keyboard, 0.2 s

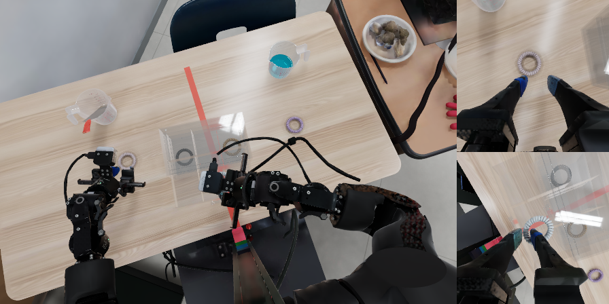R -15 643 42, -47 88 5, 16 3 99, 13. L -292 714 103, 2 85 53, 100 1 -5, 34. Camera 768, 0 98 21, 100 0 0

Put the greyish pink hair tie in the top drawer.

R> a3 f1 s4 q1 x13 L> x1
